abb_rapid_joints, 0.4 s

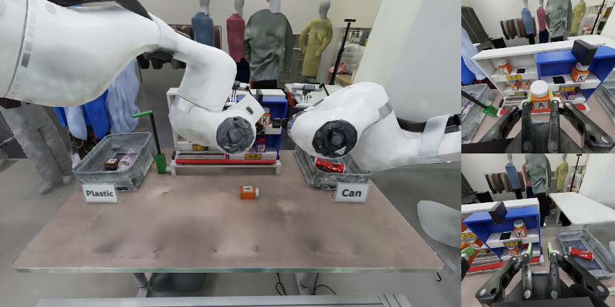R joints 2 -19 21 -139 -105 156 126, 558 -200 280, 94 -9 -34, -9 -100 0, 38. L joints -62 4 18 -118 94 139 -113, 577 0 274, 94 2 -34, 2 -100 -1, 39. Camera -58 15 561, 83 -3 -55, -2 -100 2
T_ROB_R: MoveAbsJ [2.0,-18.7,21.3,-139.1,-105.1,156.1,126.3], vmax, fine, tool0;
T_ROB_R: g_MoveTo 37.9;
T_ROB_L: MoveAbsJ [-62.1,3.6,17.7,-117.7,93.8,138.8,-113.0], vmax, fine, tool0;
T_ROB_L: g_MoveTo 38.9;

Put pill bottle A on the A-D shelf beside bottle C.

T_ROB_R: MoveAbsJ [3.7,-16.0,23.8,-132.7,-93.4,153.6,114.7], vmax, fine, tool0;
T_ROB_R: g_MoveTo 37.5;
T_ROB_L: MoveAbsJ [-59.3,-2.8,20.4,-124.3,99.8,142.6,-114.7], vmax, fine, tool0;
T_ROB_L: g_MoveTo 0.0;
